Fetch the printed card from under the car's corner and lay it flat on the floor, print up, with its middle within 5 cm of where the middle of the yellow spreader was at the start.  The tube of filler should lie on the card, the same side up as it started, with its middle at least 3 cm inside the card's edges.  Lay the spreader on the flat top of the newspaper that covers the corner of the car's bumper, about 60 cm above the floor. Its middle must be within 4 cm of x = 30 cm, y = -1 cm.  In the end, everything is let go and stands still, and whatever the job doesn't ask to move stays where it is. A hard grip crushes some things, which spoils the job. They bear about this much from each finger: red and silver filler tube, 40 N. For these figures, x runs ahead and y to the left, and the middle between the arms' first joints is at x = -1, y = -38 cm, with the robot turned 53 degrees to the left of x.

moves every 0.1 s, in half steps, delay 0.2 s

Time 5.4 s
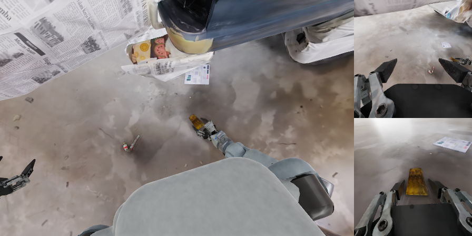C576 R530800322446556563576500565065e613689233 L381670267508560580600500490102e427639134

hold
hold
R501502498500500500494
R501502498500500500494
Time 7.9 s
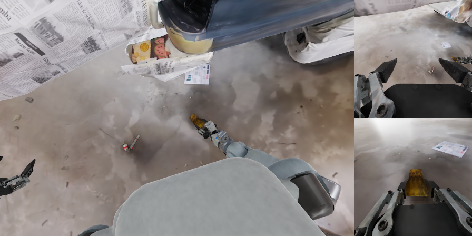C576 R530795321446556562576500565045e617686232 L381670267508560580600500490102e427639134

hold
R488478499500496503500
R478458496502490504500
R462428491504482508500
R451408485506478512500
R444398485506476512500
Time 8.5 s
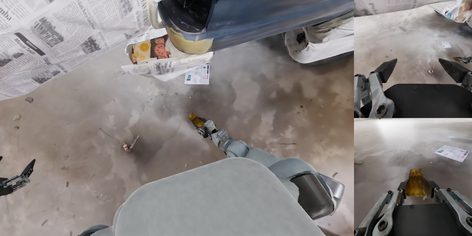C576 R527789321442554560573501569045e619684233 L381670267508560580600500490102e427639134

R442398483506476512500
R443396486507476513500
R445398486505476514500
R445398486505476514500
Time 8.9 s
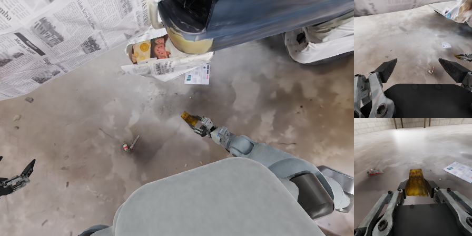C576 R517769318428547552560504580045e626678236 L381670267508560580600500490102e427639134

R446396489507476513500
R446394489507476513500
R446396489506478512500
R445396490507478510500
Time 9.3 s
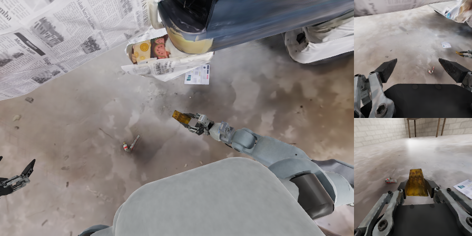C576 R506749315416538540545506589045e631672241 L381670267508560580600500490102e427639134

R444394487507476513500
R446394489507476513500
R447398490507476513500
R446394491507476513500
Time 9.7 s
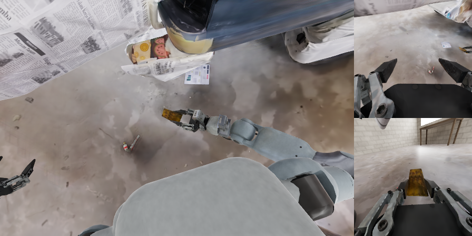C576 R495729312408529527529505595045e633669247 L381670267508560580600500490102e427639134

R446396491509476512500
R450394492508480509500
R454392495507482508500
R463388499503488502500
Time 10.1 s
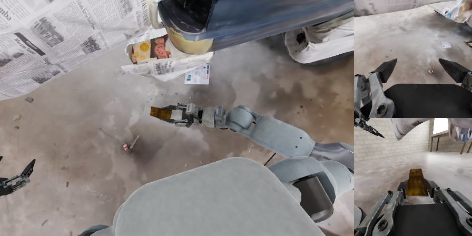C576 R485709310403520512513503599045e632670254 L381670267508560580600500490102e427639134

R473388509502496497500
R480384513503504490500
R485380516503508487500
R487374513504506485500
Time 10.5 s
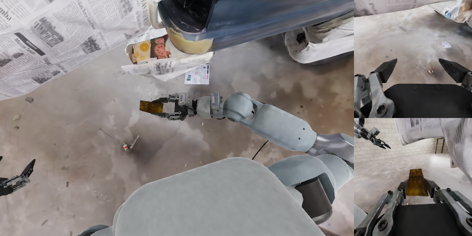C576 R478686311403523508509503600045e630669263 L381670267508560580600500490102e427639134

R488376516504506485500
R488374519504508485500
R487374517504508485500e501384634
R490390520505510484500e518322635
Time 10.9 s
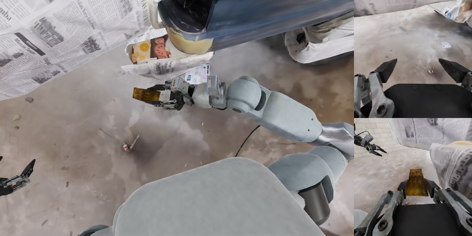C576 R477666314407534512514504599045e628666273 L381670267508560580600500490102e427639134

R497406528505514481500e509310610
R503426535503522482500e493350578
R507448543502528484500e482388559
R509478544503530487500
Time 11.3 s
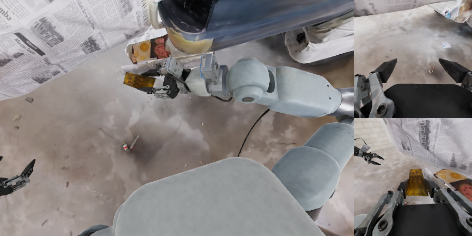C576 R475647318412543519523504597045e627643294 L381670267508560580600500490102e427639134

R507502540499532492500
R506508538498534493500
R508510539496534492500e459458544
R503504520498518496500e479452524
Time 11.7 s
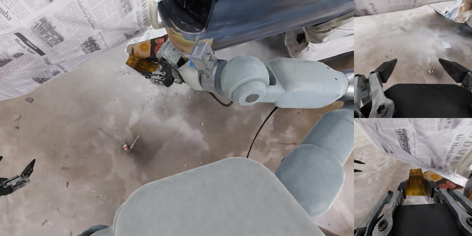C576 R478644329425551542550502587045e622629305 L381670267508560580600500490102e427639134

R504504521499516494500
R508508529498522493500
R502504527499520494500
R501502516500512497500e483472515
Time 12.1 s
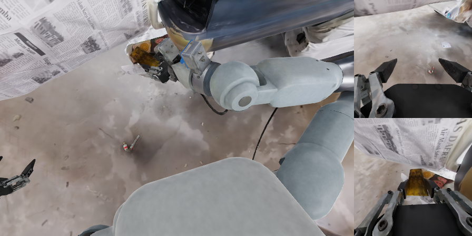C576 R479645333433554551562502579045e616624310 L381670267508560580600500490102e427639134

R500504513498510499500e488466509
R503504515500510497500
R503504515500510497500
R502502514500510497500
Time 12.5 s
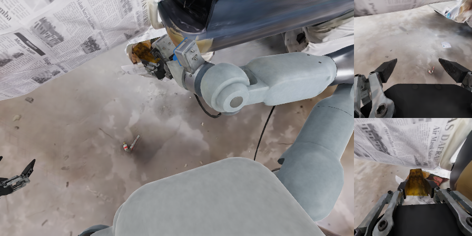C576 R480646337440556558570501571045e611620314 L381670267508560580600500490102e427639134

R502502514500510497500e481470511
R500502513498510499500e484464508
R502502514500508497500
R501502508
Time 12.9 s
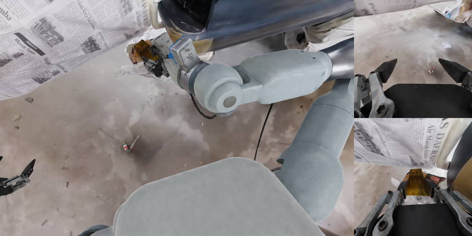C576 R480646340445557561575501566045e608617316 L381670267508560580600500490102e427639134

hold
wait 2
R500504503
R499506504
R498510506
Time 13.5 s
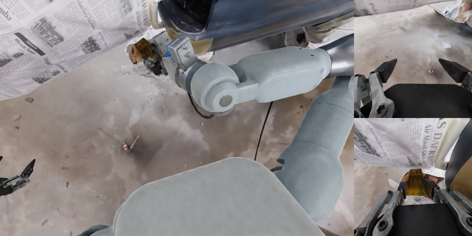C576 R480647341447558562576500565045e607614317 L381670267508560580600500490102e427639134

R498514506e500486500
R499516504e501484498
R504510505
R502508504
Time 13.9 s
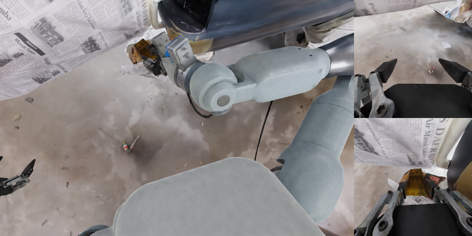C576 R480649341447558562576501565045e607614317 L381670267508560580600500490102e427639134

R500508500
R500510500
R500514497e497488500
R500516497e498486499
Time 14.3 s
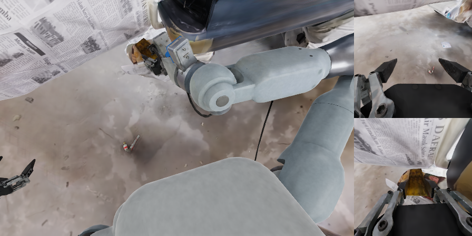C576 R480649342447557563576500565045e607613316 L381670267508560580600500490102e427639134

R500500500500500500500
hold
hold
hold
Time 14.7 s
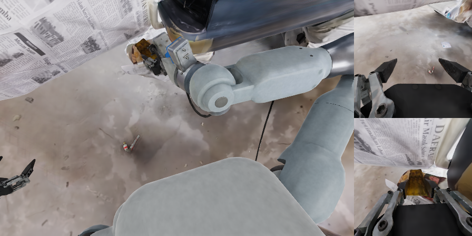C576 R480650342447556563577501564045e607611316 L381670267508560580600500490102e427639134

hold
R500502500500500500516
R500502500500500500516
R500502500500500500512
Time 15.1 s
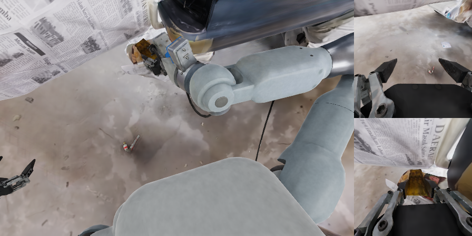C576 R480650342447557563577501564046e607611316 L381670267508560580600500490102e427639134

hold
hold
hold
hold
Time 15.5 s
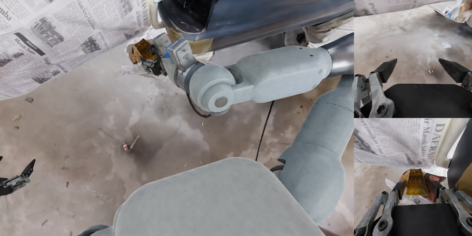C576 R480650342447557563577501564060e608610316 L381670267508560580600500490102e427639134

R504480485498496499500
R506460469500492497500
R495458454499480494500
R484478442496468489500
R481486440493466490500
R481486443493466490500
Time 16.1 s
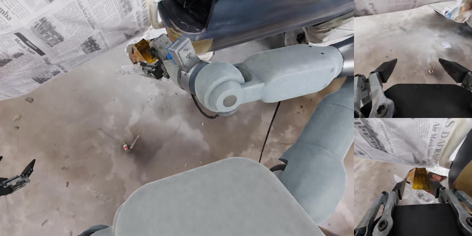C576 R479646332442562552566499575060e610607314 L381670267508560580600500490102e427639134

R481488443494466488500e504466491
R481488443494466488500e499460492
R486498449496468489500
R488508453494470491500
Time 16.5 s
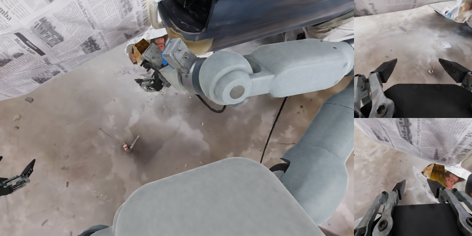C576 R476645321437569535548499588060e611603312 L381670267508560580600500490102e427639134

R500536470496480495506
R510558490501488498506
R510552487498492499505e514500488
R513554490497496500506e515494487
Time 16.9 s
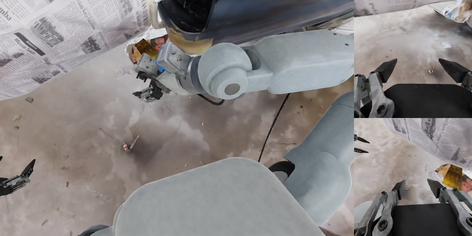C576 R474648313434572522531500595063e613594309 L381670267508560580600500490102e427639134

R516560505502498504505
R521578499499498504500
R513556493e510508493
R513556493497498500505e508500493
